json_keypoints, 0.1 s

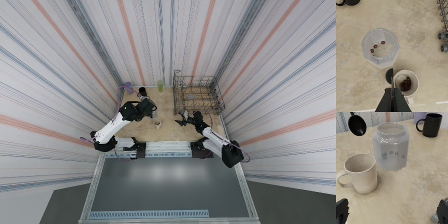R 220 -87 178, 42 86 -28, 90 -44 -1, 80. L 207 149 339, 64 -5 -76, -8 -100 0, 3. Camera -167 -2 954, 49 0 -87, -1 -100 -1
{"right": {"points": [169.4, -190.9, 211.2, 175.3, -65.2, 178.7, 264.9, -109.3, 177.6]}, "left": {"points": [129.6, 155.3, 430.5, 205.9, 137.7, 338.9, 207.6, 160.3, 338.8]}}

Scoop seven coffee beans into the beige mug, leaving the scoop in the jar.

{"right": {"points": [169.5, -190.9, 211.1, 175.0, -65.1, 178.6, 265.1, -109.4, 177.4]}, "left": {"points": [128.1, 157.4, 430.9, 204.1, 141.8, 338.9, 205.6, 161.7, 338.9]}}
